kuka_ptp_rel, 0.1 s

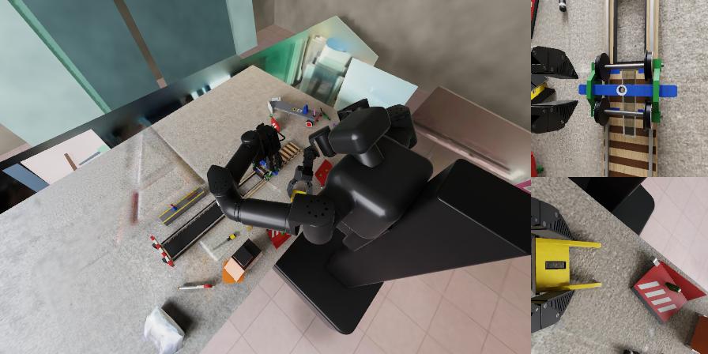R joints -50 -45 87 -138 -7 50 55, 182 22 15, -27 40 -88, 83 56 0, 71. L joints -80 31 -88 -100 179 19 90, 355 14 107, -25 -2 -97, 1 -100 2, 32. Camera -38 468 996, 38 -36 -85, -70 -71 -1

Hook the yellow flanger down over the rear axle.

R: PTP_REL {A1 -0.25, A2 -0.04, A3 -0.40, A4 -0.66, A5 -0.36, A6 0.71, A7 0.27}
R: GRIP(30.0)
L: PTP_REL {A1 -0.71, A2 -0.04, A3 -0.25, A4 0.01, A5 -0.35, A6 0.00, A7 0.00}
